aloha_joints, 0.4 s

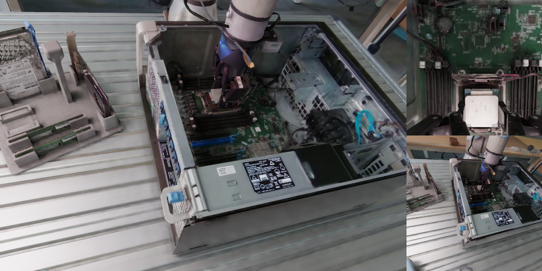R joints 63 -99 145 -138 -92 64, 334 -21 48, 0 0 -100, 100 0 0, 44. Camera 737 -264 497, -52 30 -80, 27 95 18
[1.108, -1.728, 2.538, -2.411, -1.600, 1.110, 0.51]

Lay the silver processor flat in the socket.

[1.109, -1.707, 2.547, -2.441, -1.601, 1.110, 0.35]
